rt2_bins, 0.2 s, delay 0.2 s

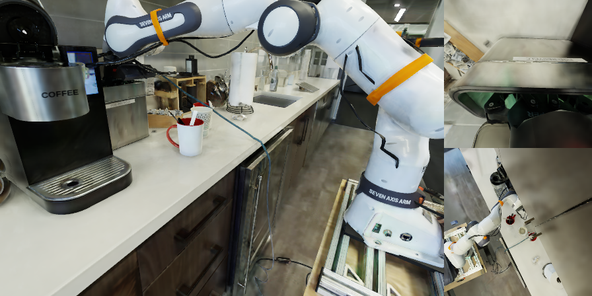R 845 193 134, 34 2 -94, -11 99 -2, 60. Camera 85 642 342, 49 -77 -40, -83 -56 6

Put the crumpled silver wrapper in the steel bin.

0 123 128 154 129 116 127 81
